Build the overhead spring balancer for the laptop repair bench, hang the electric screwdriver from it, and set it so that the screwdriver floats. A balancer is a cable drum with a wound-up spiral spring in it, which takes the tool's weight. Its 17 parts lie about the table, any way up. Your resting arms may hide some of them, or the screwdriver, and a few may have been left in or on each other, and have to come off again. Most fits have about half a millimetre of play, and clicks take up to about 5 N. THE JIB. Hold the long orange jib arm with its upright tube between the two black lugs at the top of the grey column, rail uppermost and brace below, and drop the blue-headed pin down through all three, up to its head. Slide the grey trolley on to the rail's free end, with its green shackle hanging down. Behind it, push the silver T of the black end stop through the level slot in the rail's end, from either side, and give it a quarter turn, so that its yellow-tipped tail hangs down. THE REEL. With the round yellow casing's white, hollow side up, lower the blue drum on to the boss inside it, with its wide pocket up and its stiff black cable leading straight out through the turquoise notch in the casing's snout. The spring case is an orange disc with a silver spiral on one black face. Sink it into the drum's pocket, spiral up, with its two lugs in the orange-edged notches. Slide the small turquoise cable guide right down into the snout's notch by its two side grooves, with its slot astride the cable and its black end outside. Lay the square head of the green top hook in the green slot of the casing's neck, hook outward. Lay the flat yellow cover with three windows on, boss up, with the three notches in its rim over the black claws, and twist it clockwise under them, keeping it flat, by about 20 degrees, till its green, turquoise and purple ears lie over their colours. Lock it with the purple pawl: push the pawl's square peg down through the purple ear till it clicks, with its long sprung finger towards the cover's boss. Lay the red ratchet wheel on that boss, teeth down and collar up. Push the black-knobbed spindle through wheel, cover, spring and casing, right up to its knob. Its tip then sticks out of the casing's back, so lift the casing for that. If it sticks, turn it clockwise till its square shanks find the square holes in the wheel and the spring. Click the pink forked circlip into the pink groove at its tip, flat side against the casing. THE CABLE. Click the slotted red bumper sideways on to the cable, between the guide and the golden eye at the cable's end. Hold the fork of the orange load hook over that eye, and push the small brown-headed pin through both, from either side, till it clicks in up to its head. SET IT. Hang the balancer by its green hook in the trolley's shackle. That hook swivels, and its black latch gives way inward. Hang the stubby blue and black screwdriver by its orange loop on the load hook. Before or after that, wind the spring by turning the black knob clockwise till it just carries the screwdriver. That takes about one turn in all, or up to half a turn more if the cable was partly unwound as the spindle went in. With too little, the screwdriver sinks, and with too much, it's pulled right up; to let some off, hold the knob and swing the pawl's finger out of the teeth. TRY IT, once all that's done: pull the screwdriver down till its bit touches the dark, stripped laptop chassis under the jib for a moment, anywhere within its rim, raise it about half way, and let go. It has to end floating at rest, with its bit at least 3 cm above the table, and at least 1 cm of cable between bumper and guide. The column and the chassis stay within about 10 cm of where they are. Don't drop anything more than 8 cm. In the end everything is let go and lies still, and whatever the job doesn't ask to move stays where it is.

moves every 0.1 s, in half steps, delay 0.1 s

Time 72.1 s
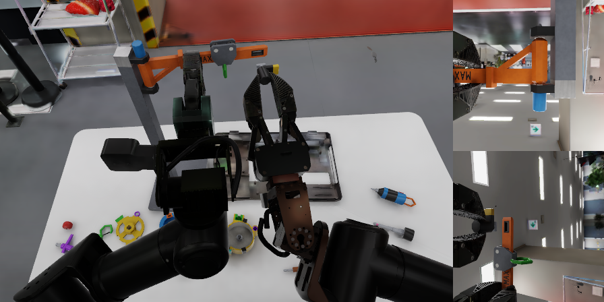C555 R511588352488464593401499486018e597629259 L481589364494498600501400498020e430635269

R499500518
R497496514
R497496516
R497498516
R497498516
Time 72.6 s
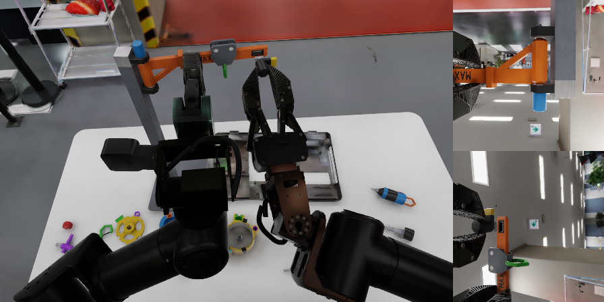C555 R510588356487463592401499486018e595629260 L481589364494498600501400498020e430635269

R498500510
R500498504
hold
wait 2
R498502506
R498504510498500500490
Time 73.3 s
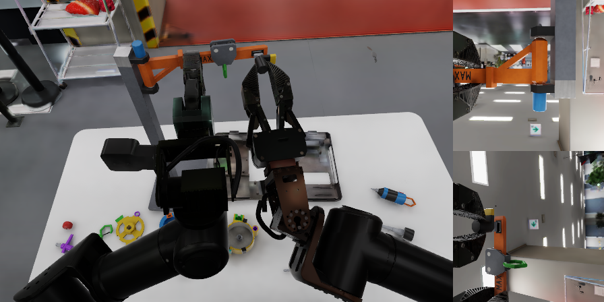C555 R510588357487464592401499486018e595629261 L481589364494498600501400498020e430635269

R500502510
R500498508
R500500506
R498504504
R498502502
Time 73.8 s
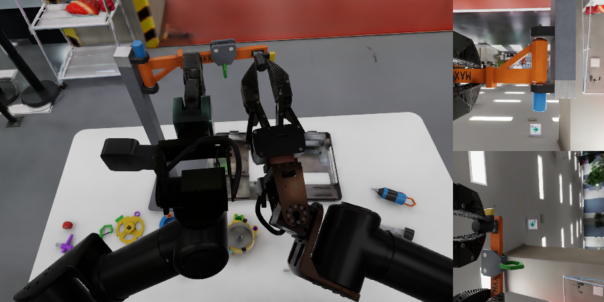C555 R510588359488464593401499486018e594629261 L481589364494498600501400498020e430635269

R500500502
R500502502
R498504504
R500502504
R500500502
R498500502
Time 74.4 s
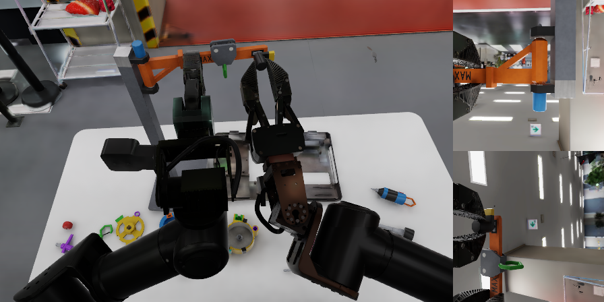C555 R510588360488464593401499486018e594629262 L481589364494498600501400498020e430635269

hold
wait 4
R498502504
R498500508
R498500510
R498500510
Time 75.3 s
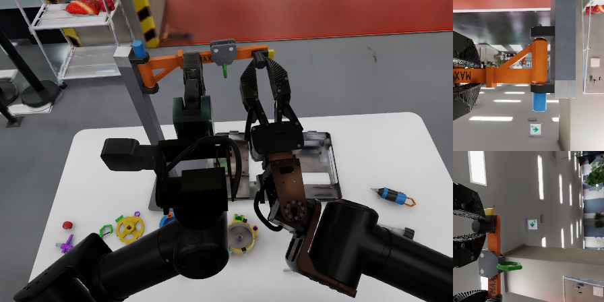C555 R510588361488464593401499486018e593629262 L481589364494498600501400498020e430635269

R498500508
R500500508
R500500506
hold
hold
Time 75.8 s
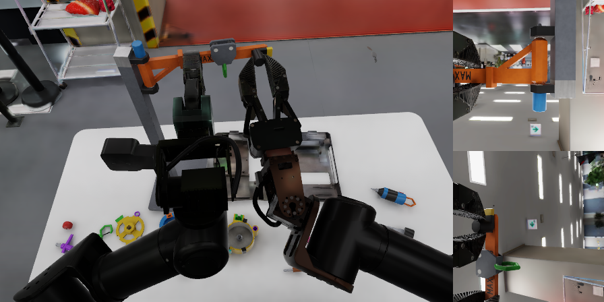C555 R509588362488464593401499486018e592629263 L481589364494498600501400498020e430635269

hold
R502500502497500516490
R504500504496498532490
R504502502494500538490
R506502502494500538490
R504502502497500524490 L500500500500500498521
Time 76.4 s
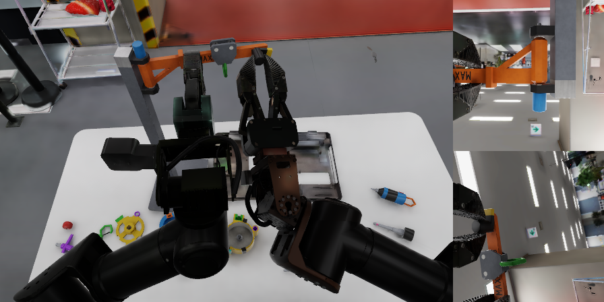C555 R509588363494465593404477485018e587633262 L481589364494498600501400498020e430635269

R504502502500502506490 L500500500500500498521
L500500500500500500518
L500500500500500500508
hold
hold
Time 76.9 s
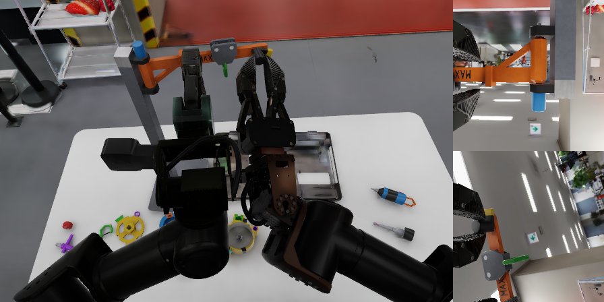C555 R510588363496465594405471486018e584635262 L481589364494498600501400498039e430635269

hold
hold
L500502494
L501502488
L499502470e492504494
L496504454e489510487
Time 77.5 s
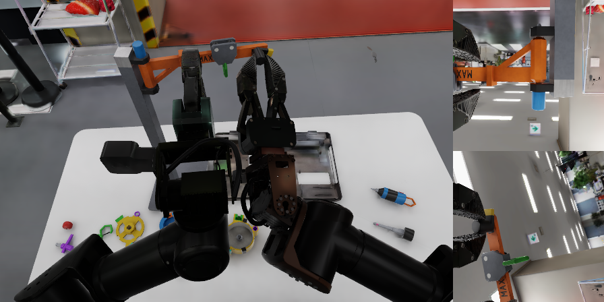C555 R510588363497465594405471486018e583635262 L481589362494498600500400498039e429636268

R500500498497500514490 L478502447
R500500498497500526490 L463504444
R498502502495498522490 L466502460
R498504504495500520490 L462506464e476530455
R502502502497500524490 L450508460e469534442
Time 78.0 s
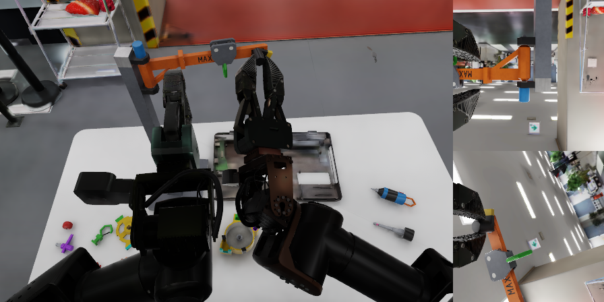C555 R510588363501467594410458487018e579638261 L475589350494498600501400498039e422638263

R498502500497500524490 L446512459
R500504502495500522490 L446512461
R500502502495500524490 L442518463
R500502502497500524490 L440520463e445510433
R500504504497500528490e472502507 L446526465496502504510e441504429
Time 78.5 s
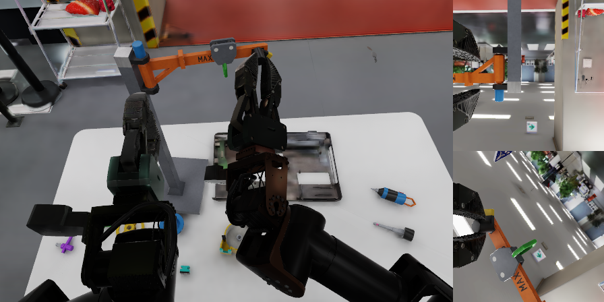C555 R510588363508470595421440488018e571641260 L461591340494497600500400497039e410641251

R500504504494500534490e469498511 L447534467494502504510
R496500502494498534490 L467532480492506508530
R494498500496498534490 L488534491487508511525
R498502502494500534490 L494538496487510513532
R498504502494500536490e467490516 L498544498485514515521
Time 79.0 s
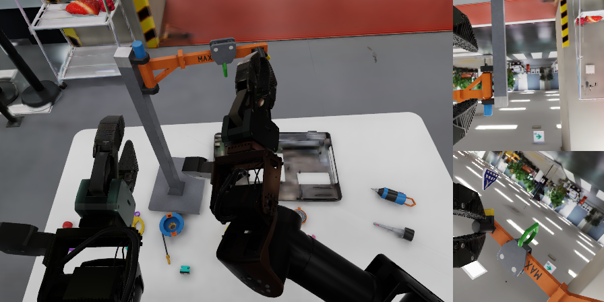C555 R511588363516478596442419491018e562642261 L453599335499504600507400504068e395636238

R498502502494500536490e475482523 L498556496481518521514
R494496504496500532490 L498562494481522523506
R494496502496498534490 L496568494481522525500
R496502502494498536490e471484519 L496570494479522527500
R498502502494500536490e477476525 L494570496481522527500
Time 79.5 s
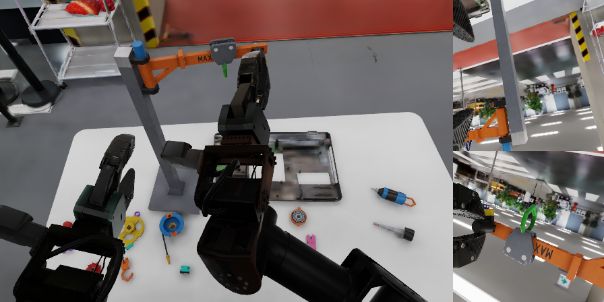C555 R511589363521489597471404495018e553640264 L453615334515522596527405518086e378616231

R494492502496500532490 L492566496483522527500
R494496502496500534490 L492570496481524527500
R496500502496500534490e490460538 L492570498483524527500
R496492502499498518490 L490538502493512518500e494470492
R496490504 L492538502493510518500
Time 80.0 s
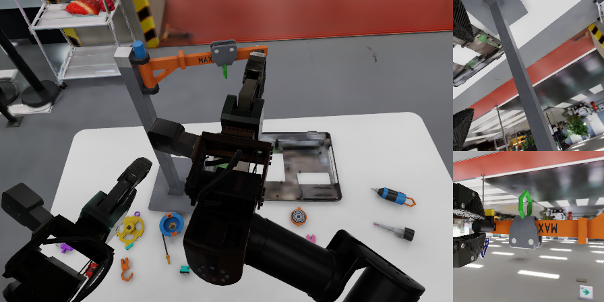C555 R511590363524499597501400499018e549634270 L453632332528542587552418523086e369594226

L498564496487518523500
Re513476523 L492546500489512516500
Re517472525 L490540504491510516500
R500492502 L496556500491518524500
L494542504493512518500
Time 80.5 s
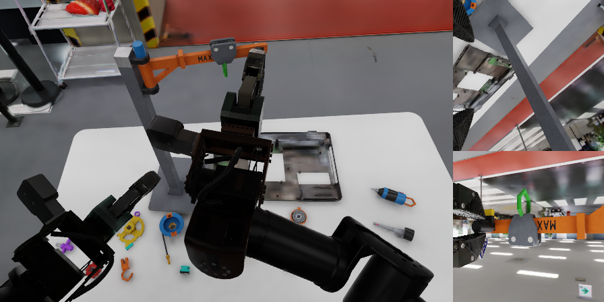C555 R511589363523499597501400499018e551630273 L453646331531555578568430522086e369593226

L494544504493510518500
L498560500489516525500
L496548500491512518500
Re506488510 L498542504493510518500
Re506488510 L496562500491514526500
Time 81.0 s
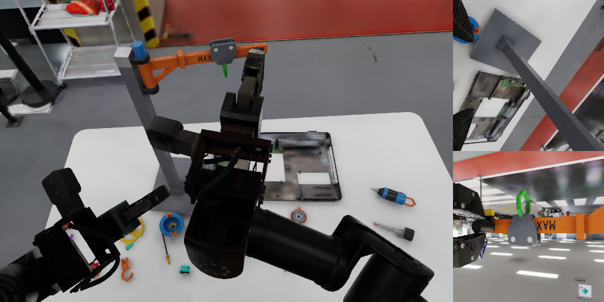C555 R510589363523500597502400499018e551630274 L452659331528566569582446518086e371600228

R500496500 L500546502493510518500
L498546502493510518500
L498560500491514526500
L498548500491510520500
L500546502491510518500
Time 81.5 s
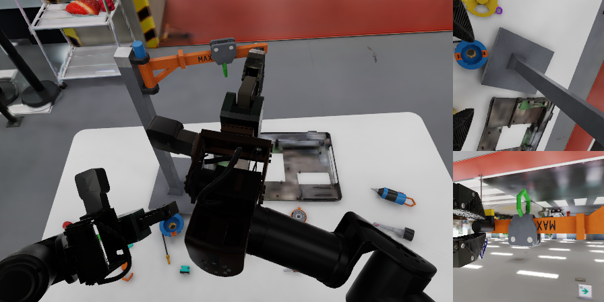C555 R510589363523499597501400499018e552629275 L451673330521577560593466512086e375610234

L496560500489512525500
L502546500491508520500
L502538502493508516500
L498542502493508518500
L500542500493508516500
